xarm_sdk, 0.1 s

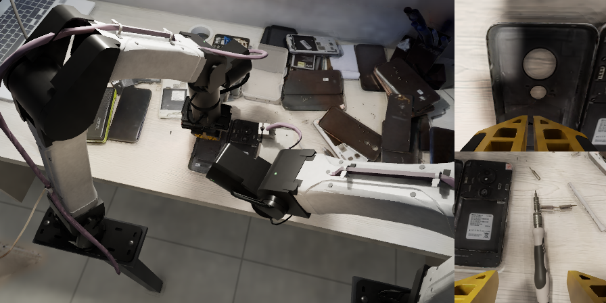R 187 -14 80, 62 1 -78, 8 -100 5, 50. L 269 136 31, 1 -1 -100, 2 -100 1, 3. Camera -121 3 718, 46 11 -88, 23 -97 0
right.set_servo_cartesian([186.8, -13.8, 79.9, 176.3, -38.1, 7.1])
right.set_gripper_position(454)
left.set_servo_cartesian([268.9, 136.1, 30.6, 179.6, -0.4, 0.9])
left.set_gripper_position(27)

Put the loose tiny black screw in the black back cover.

right.set_servo_cartesian([192.4, -15.1, 96.8, 178.7, -39.7, 5.5])
right.set_gripper_position(457)
left.set_servo_cartesian([267.8, 140.1, 14.2, 180.5, 1.2, 0.8])
left.set_gripper_position(3)
